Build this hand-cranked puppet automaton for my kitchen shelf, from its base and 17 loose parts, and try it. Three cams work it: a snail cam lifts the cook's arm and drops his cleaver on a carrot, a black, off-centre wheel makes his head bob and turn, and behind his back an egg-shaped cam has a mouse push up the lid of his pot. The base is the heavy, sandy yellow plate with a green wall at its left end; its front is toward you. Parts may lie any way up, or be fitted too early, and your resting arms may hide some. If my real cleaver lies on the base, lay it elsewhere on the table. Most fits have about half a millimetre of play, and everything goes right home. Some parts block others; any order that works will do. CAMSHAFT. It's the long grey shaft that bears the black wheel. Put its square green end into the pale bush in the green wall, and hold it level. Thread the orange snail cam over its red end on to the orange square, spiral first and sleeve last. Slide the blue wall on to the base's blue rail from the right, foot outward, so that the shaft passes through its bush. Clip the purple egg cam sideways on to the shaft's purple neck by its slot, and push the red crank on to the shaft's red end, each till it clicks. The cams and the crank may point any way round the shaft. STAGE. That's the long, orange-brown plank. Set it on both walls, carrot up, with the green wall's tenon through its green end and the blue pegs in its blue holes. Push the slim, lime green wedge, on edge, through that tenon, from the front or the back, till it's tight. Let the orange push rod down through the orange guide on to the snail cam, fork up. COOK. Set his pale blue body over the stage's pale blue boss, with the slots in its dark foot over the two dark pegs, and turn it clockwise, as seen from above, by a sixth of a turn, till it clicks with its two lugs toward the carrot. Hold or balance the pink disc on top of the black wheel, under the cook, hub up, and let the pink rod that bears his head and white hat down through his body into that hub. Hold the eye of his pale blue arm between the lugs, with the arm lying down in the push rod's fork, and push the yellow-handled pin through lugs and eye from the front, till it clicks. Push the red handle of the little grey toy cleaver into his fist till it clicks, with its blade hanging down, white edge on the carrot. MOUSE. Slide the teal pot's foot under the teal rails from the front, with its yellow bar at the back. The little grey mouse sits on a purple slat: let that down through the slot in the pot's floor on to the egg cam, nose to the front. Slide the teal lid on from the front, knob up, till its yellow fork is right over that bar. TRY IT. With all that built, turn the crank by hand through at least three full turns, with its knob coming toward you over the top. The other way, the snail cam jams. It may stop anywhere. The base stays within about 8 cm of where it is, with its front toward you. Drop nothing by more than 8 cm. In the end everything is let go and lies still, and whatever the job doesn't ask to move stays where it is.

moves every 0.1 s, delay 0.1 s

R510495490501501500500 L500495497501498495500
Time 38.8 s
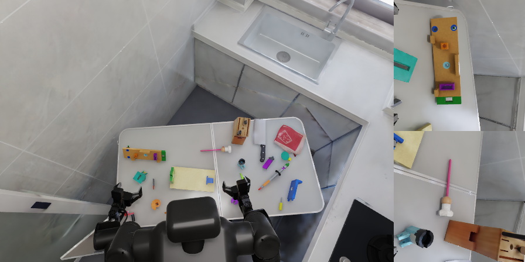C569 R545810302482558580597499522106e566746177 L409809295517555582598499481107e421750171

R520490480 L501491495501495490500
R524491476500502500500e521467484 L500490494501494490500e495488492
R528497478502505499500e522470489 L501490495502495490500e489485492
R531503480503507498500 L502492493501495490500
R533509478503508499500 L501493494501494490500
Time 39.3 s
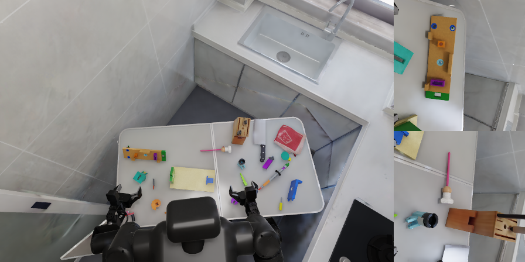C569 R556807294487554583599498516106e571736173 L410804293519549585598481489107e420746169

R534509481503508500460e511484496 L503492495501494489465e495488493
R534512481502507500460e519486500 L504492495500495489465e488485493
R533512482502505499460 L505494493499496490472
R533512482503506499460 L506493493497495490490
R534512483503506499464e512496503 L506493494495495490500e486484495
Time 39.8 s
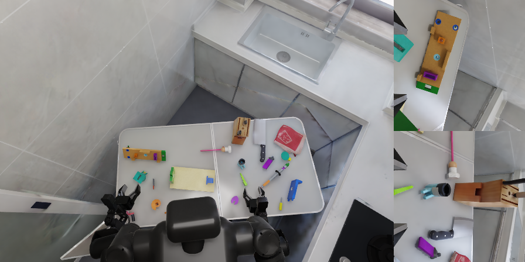C569 R573811286497548588600497504055e574731171 L412800290520546587592462499073e419742166

R533512484502506499475e517496505 L506492495494496491500e478481496
R532513484502505499490 L509496493492498491500
R533513484503506500500 L509497493492498491500
R534512486503506500500e507505506 L508496494493497492500
R533512487503506499500e511506507 L508497494492497492500e485488500
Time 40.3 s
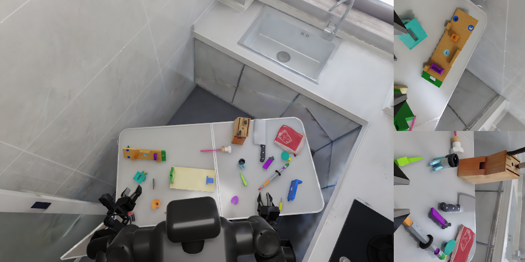C569 R590816278507543590600497493031e577732173 L416798287522553582584447511073e414736165

R532513487503505499500 L508499494491498493500e480488502
R531514486503506500500 L508501493491499494500
R533513487503507500500 L509502493490499495500
R534512488503507499500e504513509 L509503494488500496500
R534512489503507499500e506514511 L509502496488501496500
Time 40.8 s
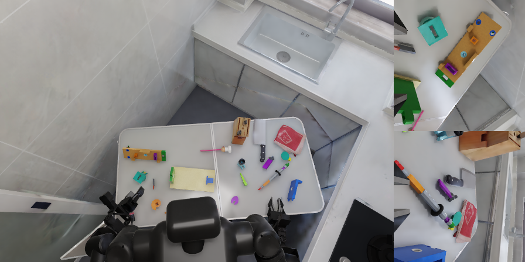C569 R606822272517537591598497482031e578738176 L421799284527565572576441525073e408734166

R532513490504506500500 L508503497489501497500
R532514491505507500500 L508505496489501497500
R533514492504508499500 L508505495489500497500
R534514499505509499500 L507507495488500497500
R535514505506509499500 L509509495487501497500
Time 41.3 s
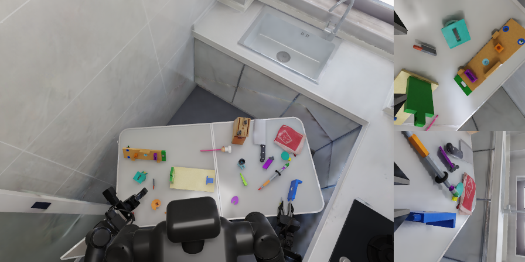C569 R623829268529531591595498470031e578747183 L425802281531576556572442538073e399736172

R528512508505508500500e504522524 L508509496489502498500
R515505505502505500500e507509514 L509510496487502499500
R503502502 L509513494483503500500
L510514495482504501500
L510516495482504501500
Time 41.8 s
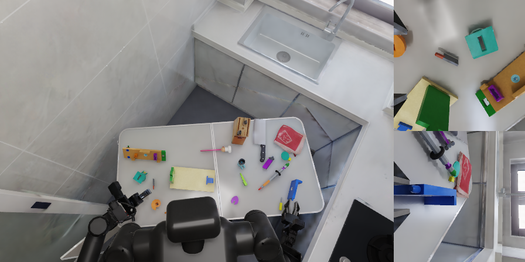C569 R630831270536527590593500463031e578753189 L429808278534589532573454550073e387738184

L510516495482503500500
L509517495482503500500
Re507499503 L508516496482504501500
Re507498503 L506516496482504502500
L505514497483504503500
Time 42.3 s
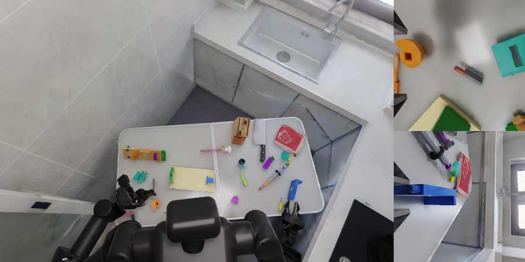C569 R630831270535527590593500464031e579753189 L433816274534594499576473559073e377741203

L505512498484504503500
L504508500490503502500e493501531
L503507501491502502500e493499528
L501506498490503502500
L502506499490503502500
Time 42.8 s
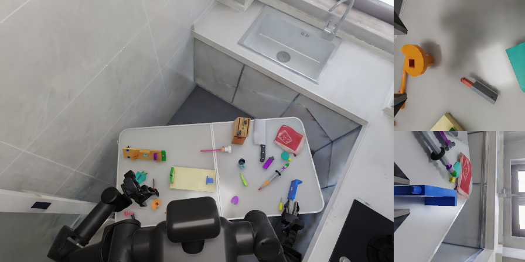C569 R630831270535527590593500463031e580753190 L435820272530592476580490559073e374744219

L502505500493502501500e499501519
L503505500491502501500e499501523
L499505498488503503500
Re505499503 L502505500489502502500
Re505499503 L502503501495501500500
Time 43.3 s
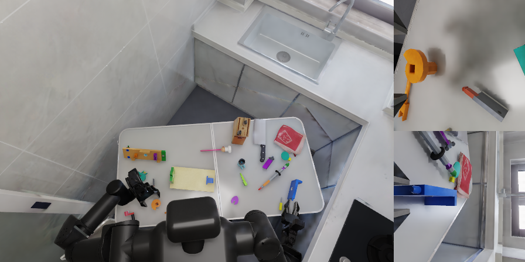C569 R630831270536527589593500463031e580752190 L435823271526587458582503557073e376748228

R498501501 Le497496508
Le496494506
hold
hold
hold
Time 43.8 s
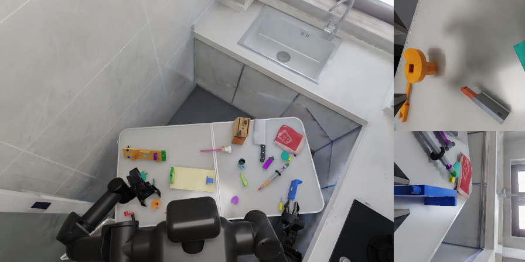C569 R630832270535527590593500463031e581752190 L435823271526586457583503556073e376748230

hold
hold
hold
R501502509
R502504516501501500500
R501504518
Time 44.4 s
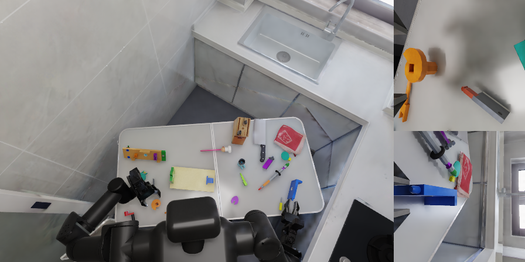C569 R631832273536526589593500462031e581753191 L436823271526586457583503556073e376748230

R499503511
R500503509
R501503509
R502503509500501500500
R502503507
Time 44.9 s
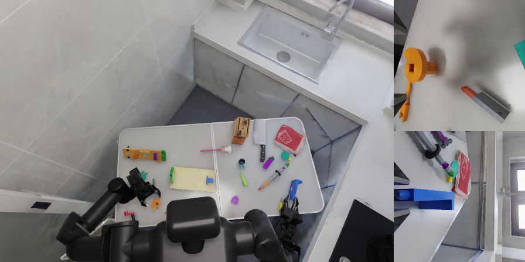C569 R631833278537526589592500461031e582755194 L436823271526586457583503556073e376748230

R500502507
R501502506
R501502507
R501502506
R500502503500499500475
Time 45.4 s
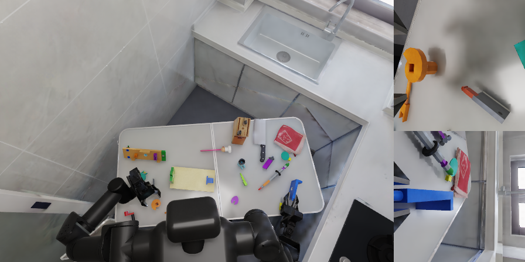C569 R632834280538526589592500461031e582756196 L436823271526586457583503556073e376748230

R500501501500499500475
R499500501500500500484
R499500501500500500493
R499500501500500500493
R500500500500500500493
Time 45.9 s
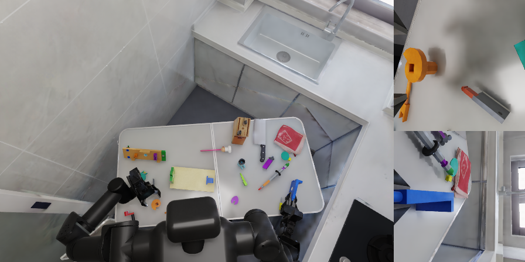C569 R632834281538526589592500461014e582756195 L436823271526586457583503556073e377749230

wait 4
R498491499498507499490 L503511496
R496483499496514497490 L505523493
R491480498496516497490 L506526489
R489483497495517497490 L506522489e499499506
R483484495495518498490 L504515491e496494509
R478482495495518498490 L500511494
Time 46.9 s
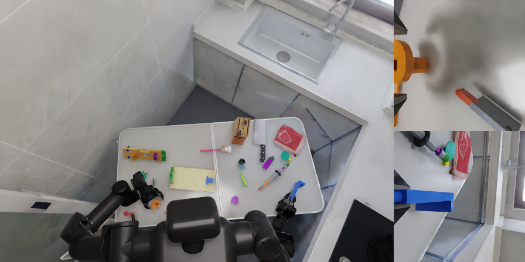C569 R628827279564531571576490436014e581750187 L439833268527586457583502556073e378750231

R471483495496515501490 L500506498500499501471
R465485495496511505490 L500502499500499501471
R464487493496510506490e498489490 L500500499500500500479e495493507
R477490496498506503490e505492496 L500500499500500500489e495492508
R475493497495501508490 L498500500500501501489
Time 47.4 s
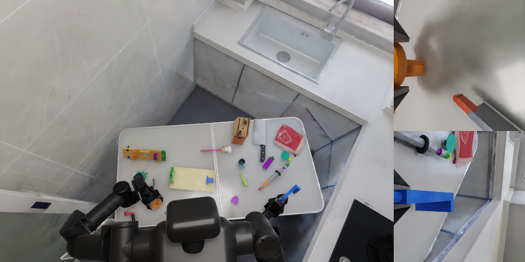C569 R614820276575538554562488422014e578745181 L438834267527587458582503557056e377749232

R470492493491501513490 L500500500500501500489
R475491495494500510490
R475492495494499511490
R469494492490500515490 Le496493508
R470491495489499515490 Le495492508
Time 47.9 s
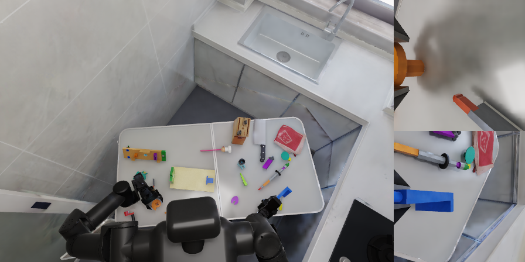C569 R600818272564562545564490423014e583737179 L439834267527586457582502557056e376748234

R477492497489497515490
R482494497488497514490
R484494497488497514490
R485495499488496514490
R487496499488496513490
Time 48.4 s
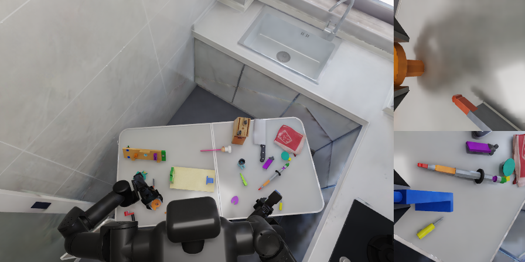C569 R589817269541586530570492429014e593729182 L438834267526587457583503556056e375746235

R489497500488496513490 Le497494506
R491498499488496513490 Le497494506
R494498500488496512490
R496500500487496512490
R497502501487496512490
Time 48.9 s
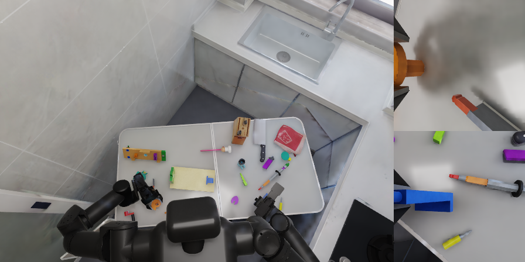C569 R582817267515598509576494435014e605725193 L438834267526587458582503556056e375745237

R499502502488496512490
R500503501487495512490
R500504502487495513490
R501505503488496513490 Le498495505
R502506502488496512490 Le498495505
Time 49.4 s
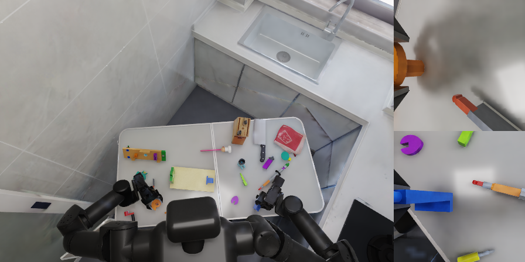C569 R580819267491599486581499442014e615723208 L439834267527587458582503557056e374745237

R502504501492497507490
R503502501497499501490
hold
hold
hold
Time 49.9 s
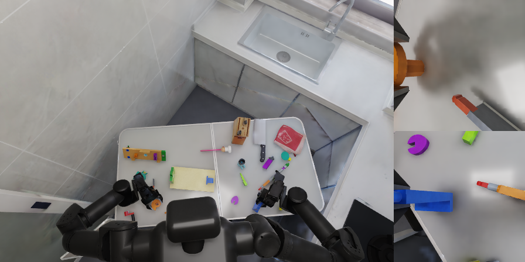C569 R580820267486597479583500444014e619722216 L438834267526587457583503556056e374744238

hold
hold
R500501500
R500502500
R501503501
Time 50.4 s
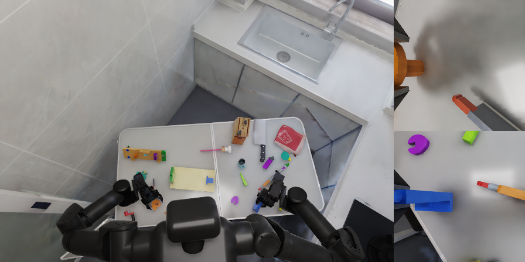C569 R580820267486597478583499444014e619722216 L438834267526587457582503556056e374744238

R501504501
R501504501
R500504500
R501504501
R501504500
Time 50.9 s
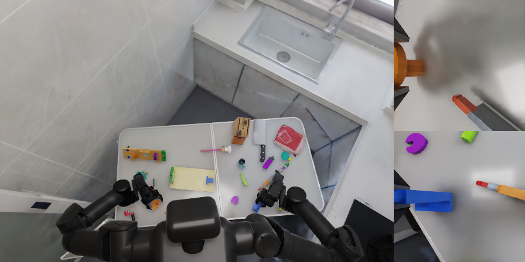C569 R580822267486597478583499444014e619722217 L438834267526587457582503556056e374744238

R501504501
R500504500
R500504501
R500504500
R500500500
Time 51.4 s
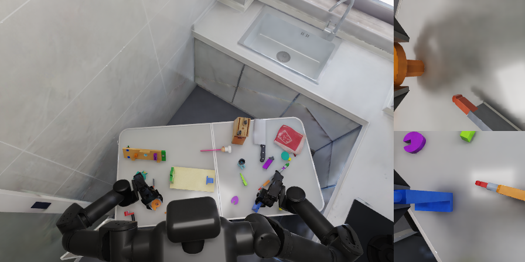C569 R580823267486597478583499444014e619723218 L438834267526587457582503556056e374743238

R500500500
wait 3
R500500500500500500514 L502487502504505498490
R500500500500500500514 L503475504508511495490
R500500500500500500512 L506468508511514494490
L506468510512515494490
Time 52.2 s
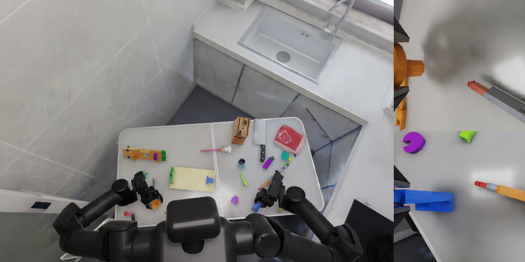C569 R580823267486597478583499444026e619722218 L439827268526589462589494546056e372740238

R501494501 L509466511512515493490
R502489502 L509466513512515494490
R501492502 L506478510508509496490
R502483504 L508478511507509496490
R504472505 L511471513509513495490
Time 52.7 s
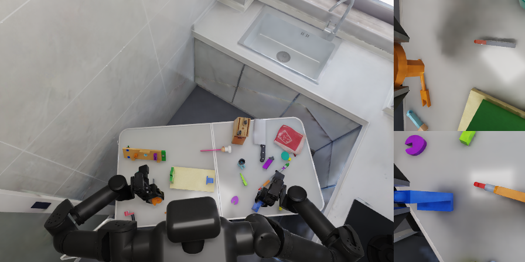C569 R581819268486596478583499444026e619722217 L443813273527592471595480524056e369735240

R512466516503501498500 L515464519512516494490
R519466524505503496500 L516465521513516493490
R523482529507506494500 L516471520511513494490
R524498530508507493500e504493506 L515476518509511495490
R523505528508507493500e504493509 L513480516508510496490
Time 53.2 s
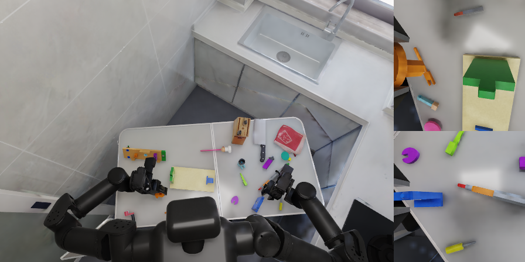C569 R589808280491599488578499438026e619720216 L451798281531593482595468495056e370734245

R523507526506505493508 L513483516508510496490
R522511525505506494508 L513485517508510496490
R523513527506506494505 L513485517508510496490
R515509517504503497500 L508490512506506497490e503497512
R514510517503503497500 L509493512506506497490e503497513
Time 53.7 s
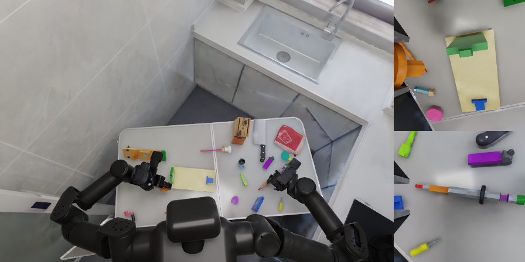C569 R599812292501600498572498430033e621718222 L457790288535593488590463476056e374737252

R518514522504505496500 L510493514506508497490
R522516525505506495500 L514491517507510496490
R515511516503503497500 L509494512505506498490
R512516513502503497500 L510495512505506498490
R513524515503504496500 L512496515507509497490
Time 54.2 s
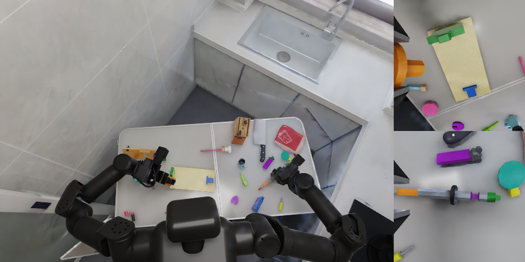C569 R607819302506600505566500424033e622717230 L462788294538592492584462461056e377738259

R516529516503505495500 L516495518508510495490
R510518508501503497500 L510497512505505497490
R506505501 L513500516506508496490
L518502522510513495490
L523505527512514494490
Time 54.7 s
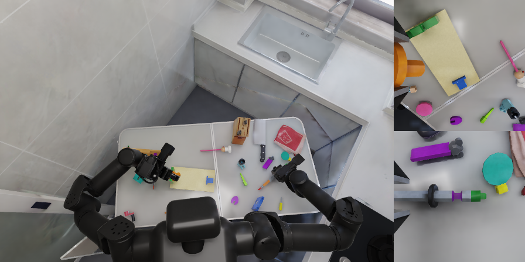C569 R611827306511599507562499422033e623714240 L469787303543590497572463442056e384743265

L524508527511514493490e526517515
L523514524510514493490e527520508
L520515524511514494490
L515509513506509495490
L515513513508510495490
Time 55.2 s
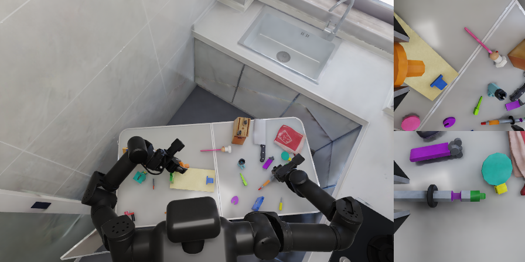C569 R611826306511599507562499422033e623714240 L479793314552585502553469422056e394749270

L517520517510513495490e487482507
L512517508507510498490e488481508
L507521509506509499490
L512526515508512496490
L508523510506509497490
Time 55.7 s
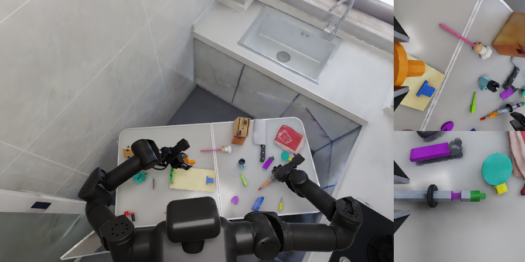C569 R611827306511599507562499422033e623714240 L486802322560580504534478409056e392746272

L507525508506509497490
L511528513509511496490
L507526508506509498490
L508525506506510497490
L510529511509512495490
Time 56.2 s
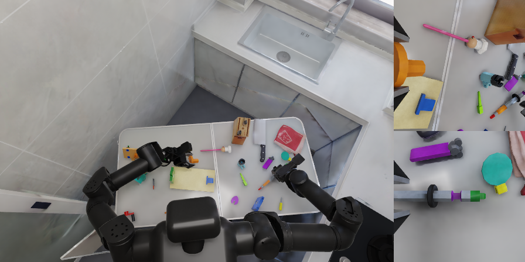C569 R611827306511599507562499422033e623714240 L491813328566575503516489402056e395747273

L506525506506508497490
L505525504505508497490
L507524507508510496490
L504525505506508497490
L503521502505508497490e515512498
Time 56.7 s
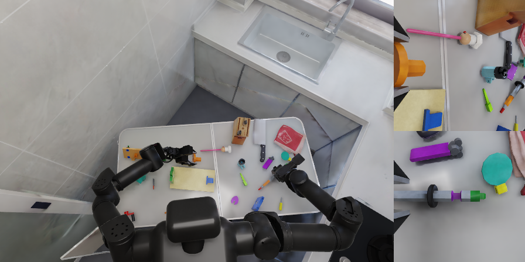C569 R611827306511599507562499422033e623714240 L494825331571570501499502400056e401751274

L503517503506508497490e515511499
L503516503505506497490
L502513503504505498490
L501509500502503499490
L500507500502504499490
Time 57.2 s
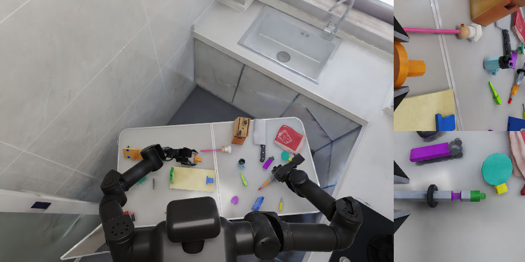C569 R611827306511599507562499422033e623714240 L495831333574567498488511401056e407755274

L501507500503505498490
L501509501504505498490
L501508501504505498490
L500509500504506498490
L500506500503504499490
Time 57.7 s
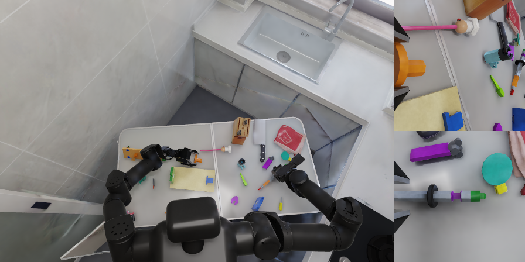C569 R611827306511599507562499422033e623714240 L496834333577564495478519404056e411756276

L500504501
hold
hold
hold
hold
